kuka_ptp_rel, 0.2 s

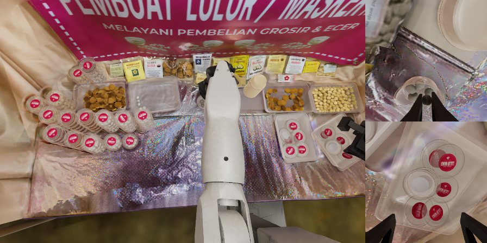R joints 13 -17 11 110 87 -53 93, 378 -238 97, 6 -12 -99, 79 -60 12, 74. L joints 14 11 -9 -71 -73 33 83, 572 255 39, 0 0 -100, -88 -48 0, 11. Torso joints -168. Base. Camera 272 394 775, 28 -4 -96, -3 -100 3

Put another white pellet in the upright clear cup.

R: GRIP(74.6)
L: GRIP(23.8)
